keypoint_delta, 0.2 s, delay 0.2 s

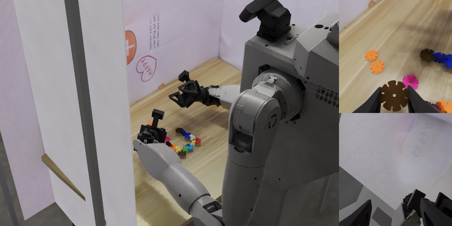R 25 1330 1667, -73 -47 -49, -59 81 9, 59. L -48 1471 1596, 20 51 84, 95 11 -30, 31. Camera 1542, 0 65 76, 100 0 0

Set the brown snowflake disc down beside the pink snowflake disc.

R501498501501499499497507502 L504516517490530480497538474
